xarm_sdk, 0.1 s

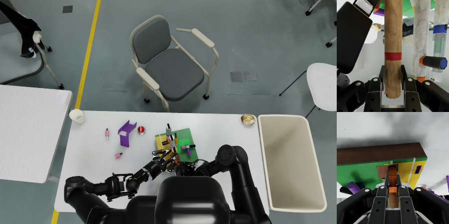R 292 6 103, 45 23 -86, -27 96 12, 14. L 320 24 210, 69 -67 -26, 69 72 -1, 28. Camera 28 29 1372, 41 3 -91, 6 -100 0
right.set_servo_cartesian([292.0, 5.6, 103.4, 172.2, 29.6, -168.1])
right.set_gripper_position(139)
left.set_servo_cartesian([320.3, 24.5, 210.4, -177.1, 75.0, 138.7])
left.set_gripper_position(274)

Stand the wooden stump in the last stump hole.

right.set_servo_cartesian([293.1, 1.8, 103.1, 172.8, 29.8, -167.5])
right.set_gripper_position(0)
left.set_servo_cartesian([320.3, 24.5, 210.4, -176.9, 75.1, 138.9])
left.set_gripper_position(0)
